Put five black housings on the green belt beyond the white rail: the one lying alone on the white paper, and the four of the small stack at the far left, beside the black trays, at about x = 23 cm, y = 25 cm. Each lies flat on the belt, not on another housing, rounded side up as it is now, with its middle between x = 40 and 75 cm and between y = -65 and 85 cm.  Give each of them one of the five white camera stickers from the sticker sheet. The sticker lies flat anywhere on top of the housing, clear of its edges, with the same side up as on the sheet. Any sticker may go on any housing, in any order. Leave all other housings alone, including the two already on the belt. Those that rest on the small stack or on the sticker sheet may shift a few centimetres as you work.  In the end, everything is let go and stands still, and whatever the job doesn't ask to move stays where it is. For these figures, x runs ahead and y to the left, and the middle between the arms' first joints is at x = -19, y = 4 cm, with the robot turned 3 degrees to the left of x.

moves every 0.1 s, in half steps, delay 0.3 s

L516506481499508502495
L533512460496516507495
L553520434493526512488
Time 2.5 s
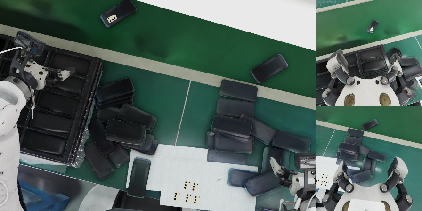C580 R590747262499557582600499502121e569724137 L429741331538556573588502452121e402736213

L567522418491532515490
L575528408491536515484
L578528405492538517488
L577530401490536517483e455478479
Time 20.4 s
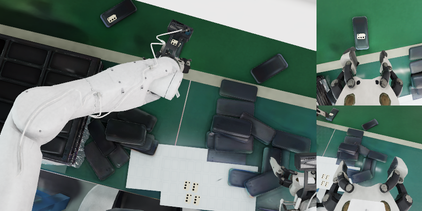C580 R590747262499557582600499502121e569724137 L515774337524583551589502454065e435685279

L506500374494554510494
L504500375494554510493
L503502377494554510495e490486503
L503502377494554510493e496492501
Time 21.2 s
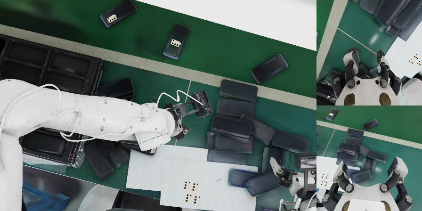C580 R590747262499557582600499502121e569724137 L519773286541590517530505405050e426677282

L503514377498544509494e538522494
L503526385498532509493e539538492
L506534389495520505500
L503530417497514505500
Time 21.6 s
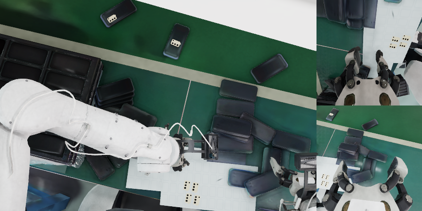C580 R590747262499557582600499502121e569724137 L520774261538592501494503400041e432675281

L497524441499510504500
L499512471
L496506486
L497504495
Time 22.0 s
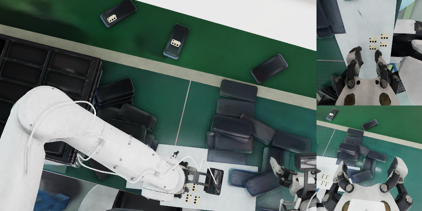C580 R590747262499557582600499502121e569724137 L521779242534594494480502402036e440681280

L497504495
L497502497
hold
hold
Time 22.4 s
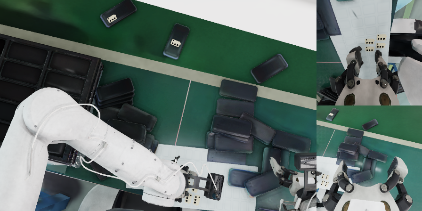C580 R590747262499557582600499502121e569724137 L521780240534594494479502402036e441682279

L501516496
L500530494
L501530496
L500524500
L502514501
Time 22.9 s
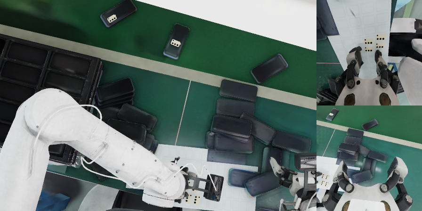C580 R590747262499557582600499502121e569724137 L521782239534594494478502402036e442683279

L501510502
L502504501
L502504501
L501504502500502500484
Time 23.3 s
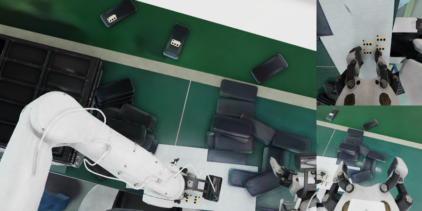C580 R590747262499557582600499502121e569724137 L521787239533594494478501402036e443685278

L501502502500502500484
L500502500498500501489
L498502499498500501494
L498502499500500500494
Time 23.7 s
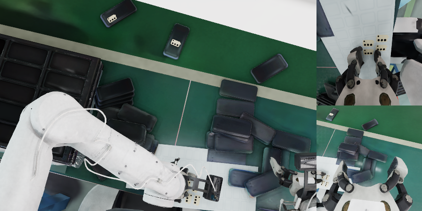C580 R590747262499557582600499502121e569724137 L521787239534594494478502403029e443685278

L498502499500498500494
L498502501501498502504
hold
L496500499496500486500
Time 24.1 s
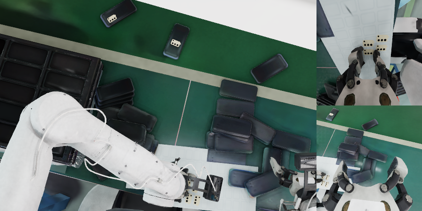C580 R590747262499557582600499502121e569724137 L521787239534594494478502403027e443685278

L494498500493500473500
L487498499492498469500
L489496499491498467500
L489496499491500465500e418530495
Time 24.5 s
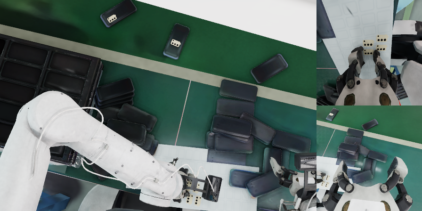C580 R590747262499557582600499502121e569724137 L522786239541591493477502403027e439686278

L490496501491500465500e421534490
L492494500493496481500
L492494502
L492478502
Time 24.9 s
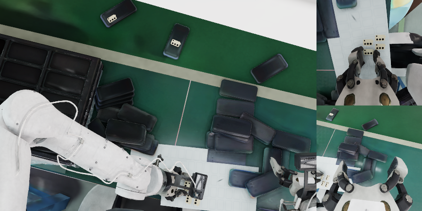C580 R590747262499557582600499502121e569724137 L521785239563577487477503403027e425690279

L489466507
L494474508
L500488508
L503496505
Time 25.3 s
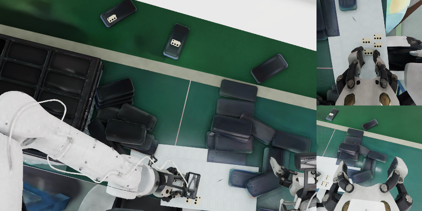C580 R590747262499557582600499502121e569724137 L518782238566574486478501402027e419691278

L503496505
L503496505
L503496505
L501498504
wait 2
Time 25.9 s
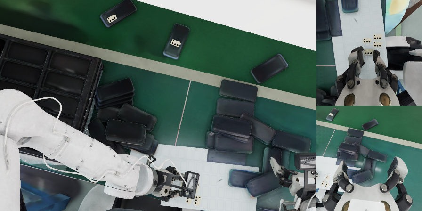C580 R590747262499557582600499502121e569724137 L518780239566573486478501402027e418689279

hold
L488492518499498502500
L476484535499494504500
L461474564497490505500
L448468578496488507500
L441470596498484509500
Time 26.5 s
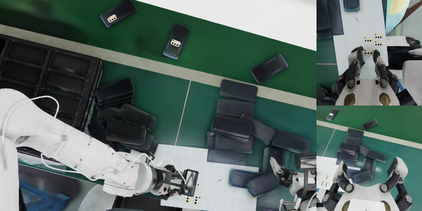C580 R590747262499557582600499502121e569724137 L516779241566574487480500402027e415687279

L439472597496484509500e423466481
L434478602496482509500e425476474
L435484604496480507500
L433492605496482509500
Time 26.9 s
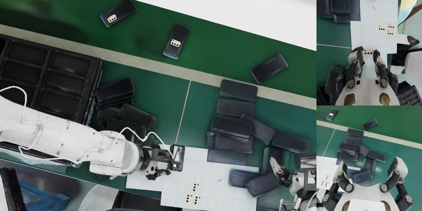C580 R590747262499557582600499502121e569724137 L505773257562578490489496401027e403679278

L431496607497482511500
L431496607496482509500
L431496607496482509500e470498481
L431498607497480511500e476504486
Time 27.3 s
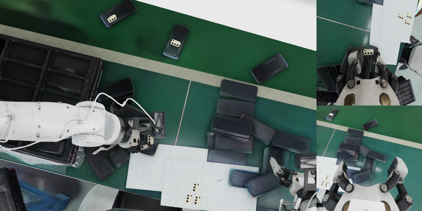C580 R590747262499557582600499502121e569724137 L491771277558581494501491400027e391674273

L432498603496480509500
L440500586496484507500
L448500578498486507500
L467500554498492507500
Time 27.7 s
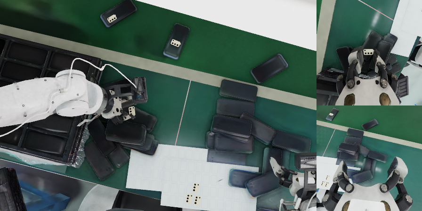C580 R590747262499557582600499502121e569724137 L478770298552585497515488402027e386672270

L478500535499494504500
L492498517
L497500505
hold
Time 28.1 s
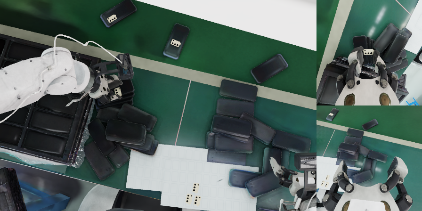C580 R590747262499557582600499502121e569724137 L468770311548588500523487404027e386672270

hold
L501516512493498506500
L504532522489496511500
L507544525487494514500
L504550524485494514500
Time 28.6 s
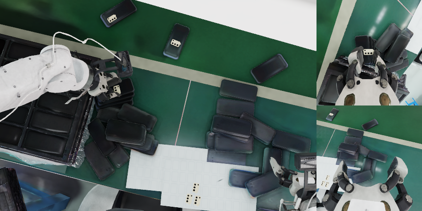C580 R590747262499557582600499502121e569724137 L468770312548588499525486404027e388672271

L501542512492498508500
L501532502
L499518496498500501514
L498508494498500501512
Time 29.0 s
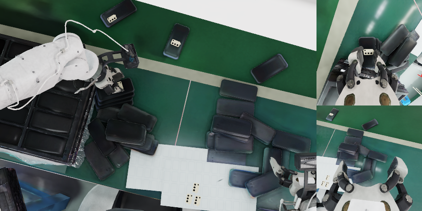C580 R590747262499557582600499502121e569724137 L469777317540591493529479407027e397676276

L497504497500500500522
L498504499500500500515
L498504501502498493523
L499504502505496486516
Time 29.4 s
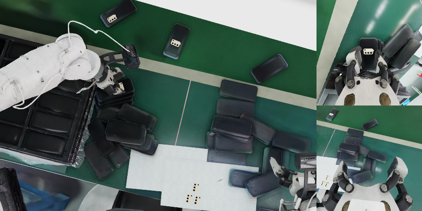C580 R590747262499557582600499502121e569724137 L469780317540591492530479407040e399677277

L496504499502498491509
L499502496
hold
hold
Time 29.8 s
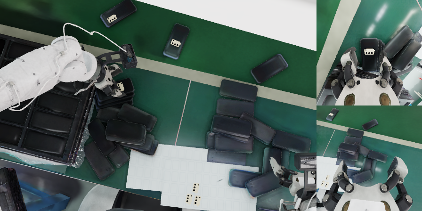C580 R590747262499557582600499502121e569724137 L469780318545589495530479407064e397678276

hold
L501508498502498491500
L503516495506496482500
L496522493501496489500
L496518493
L501508498500500500482
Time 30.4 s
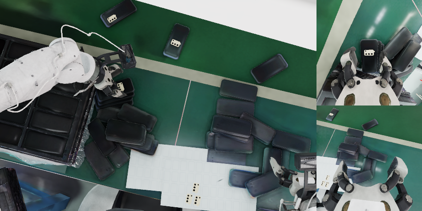C580 R590747262499557582600499502121e569724137 L470781318550587497530479407065e396679275

L501502498500500500482
L500502500500500500488
L498502501501500502492
L501488504502500501492
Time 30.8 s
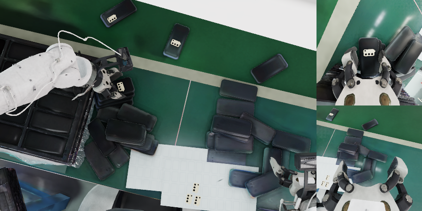C580 R590747262499557582600499502121e569724137 L469784317553585497530478407057e394681274

L504476509502498501492
L515468527511492503490
L528464542519486503490
L523474523513492501490
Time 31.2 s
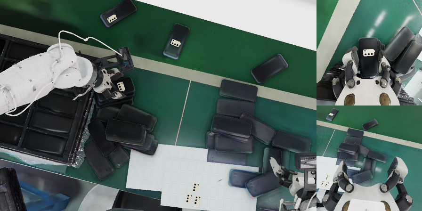C580 R590747262499557582600499502121e569724137 L470783317552585498530479407056e394680274

L507490504
hold
hold
hold
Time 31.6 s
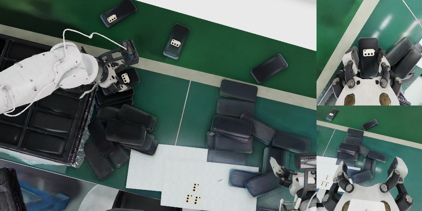C580 R590747262499557582600499502121e569724137 L474777322550586509537488408056e394678274

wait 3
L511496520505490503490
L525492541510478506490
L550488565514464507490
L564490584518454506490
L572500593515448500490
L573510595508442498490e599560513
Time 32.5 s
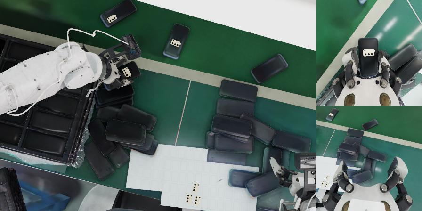C580 R590747262499557582600499502121e569724137 L476777329545587520549494413056e397678275

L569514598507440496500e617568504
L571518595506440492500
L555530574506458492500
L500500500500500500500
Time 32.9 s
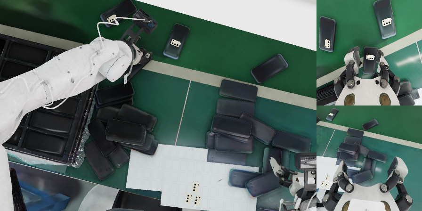C580 R590747262499557582600499502121e569724137 L489776350530585544580503440046e414685279

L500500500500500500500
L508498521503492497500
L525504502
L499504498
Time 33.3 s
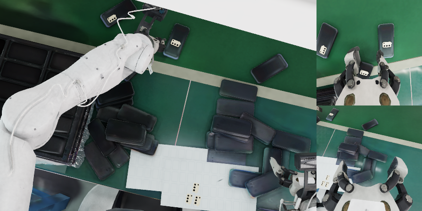C580 R590747262499557582600499502121e569724137 L496779359523583552590502456046e430692278

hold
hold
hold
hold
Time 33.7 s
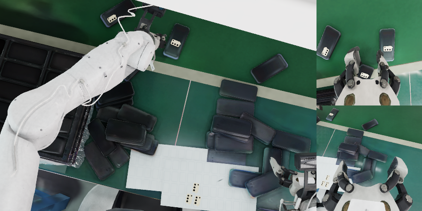C580 R590747262499557582600499502121e569724137 L497778361523582553591502458046e432693278

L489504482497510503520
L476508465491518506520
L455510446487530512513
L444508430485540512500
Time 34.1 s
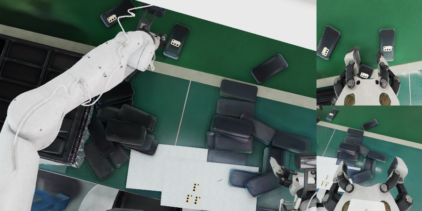C580 R590747262499557582600499502121e569724137 L498779360524582552590501457049e430692278

L440510431485538512500
L446510436487534512500
L463506454490524509500
L473504470494516508500e474500496
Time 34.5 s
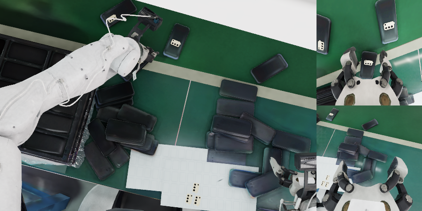C580 R590747262499557582600499502121e569724137 L489781348528588537578502437065e419688279

L488500487497508505500e486506495
L498500494
hold
hold
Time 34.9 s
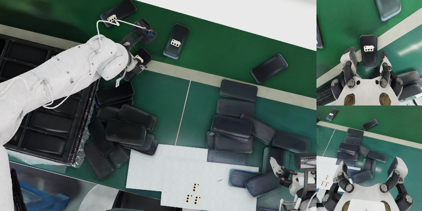C580 R590747262499557582600499502121e569724137 L482782339528592527567502426065e412686279

hold
L498514499502496499500
L499528498502490499500
L501530496500492500500
L503522497
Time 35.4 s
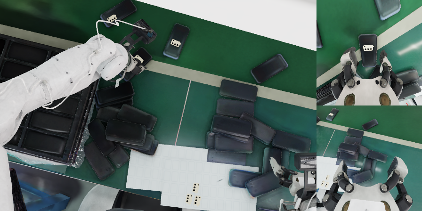C580 R590747262499557582600499502121e569724137 L482782339528592527567502426065e411686278

L502510501499500498482
L500504500499500498482
L501506496500500500488
L500502494498500501493
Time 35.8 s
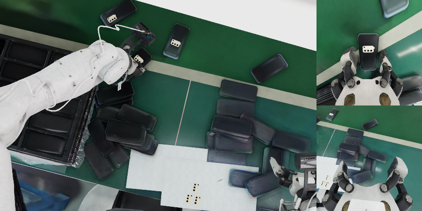C580 R590747262499557582600499502121e569724137 L482787339527592529570502429062e412689278

L501490496498500501493
L501480496500500500493
L505462503
L508450506
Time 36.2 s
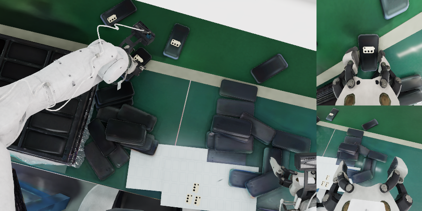C580 R590747262499557582600499502121e569724137 L482787339527592529570502429054e412689278

L508464506
L503486505
hold
hold
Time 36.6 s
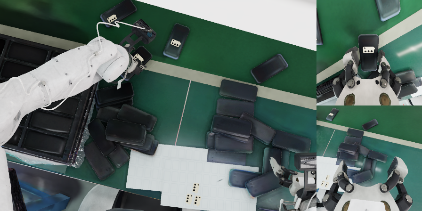C580 R590747262499557582600499502121e569724137 L482780339527592529570502429054e410686278

L511492518500490500490
L524486535500482500490
L547486562505468497490
L559488582511456493490
L562504579514456490490
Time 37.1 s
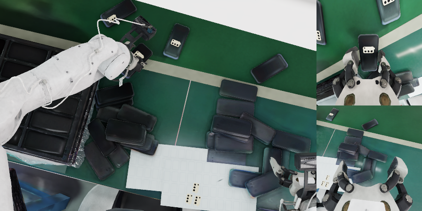C580 R590747262499557582600499502121e569724137 L483779341525592530574502432054e413686279

L555520574516460490490
L536536548513476493490
L520542528511490495490
L504538515510496497504
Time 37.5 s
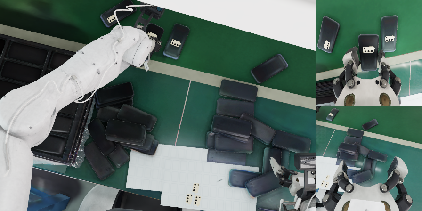C580 R590747262499557582600499502121e569724137 L495778357519588544590502456054e430691278

L502532508510498497500
L501518502506500498514
L499506498500500500512
L500500500500500500508
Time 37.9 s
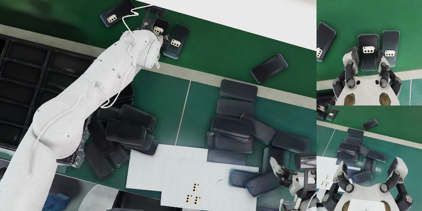C580 R590747262499557582600499502121e569724137 L499785363519583553593502463054e444697273

L501498502
hold
hold
L500476492
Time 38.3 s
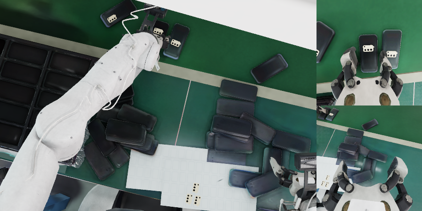C580 R590747262499557582600499502121e569724137 L499786363519582553593502464065e443698273

L498454484
L509440448
L523440413499506498500
L535458383496522501500
L533472375497534503500
L525490369495542505495e442492499
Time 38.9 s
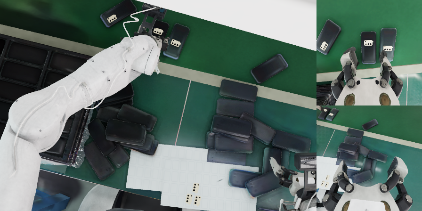C580 R590747262499557582600499502121e569724137 L498778356518582555594503465065e431694277

L521498368494546508495e453496496
L522504366493548506493
L522504366494548508495
L518502371494546510494
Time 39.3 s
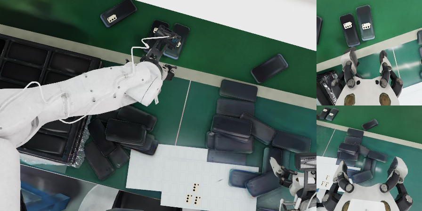C580 R590747262499557582600499502121e569724137 L505772331528584547582505443062e418690278

L520500371496548507500
L518502371496548507494e498500499
L518502371494548510495e506506498
L519502369494546508494
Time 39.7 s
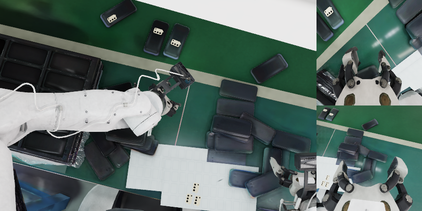C580 R590747262499557582600499502121e569724137 L510773304537587532557505418055e414687279

L522500366496548507500
L519502367494548508494
L520502371496548507495
L518510371496544509493e551522497
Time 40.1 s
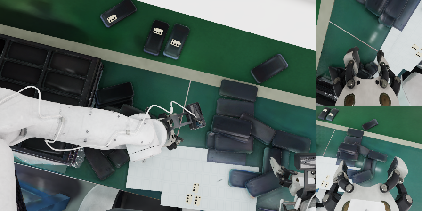C580 R590747262499557582600499502121e569724137 L514773278541590516526505404049e416687279

L519514369496542509495e558532491
L519524375495530505493
L515534386497522505495
L506534414500516506500
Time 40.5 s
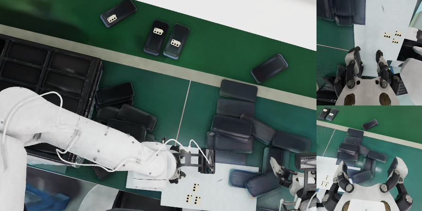C580 R590747262499557582600499502121e569724137 L518774252538593500493503400041e426689279

L505526441500510506500
L502516475
L497508490e500512494
L496504499e495508497
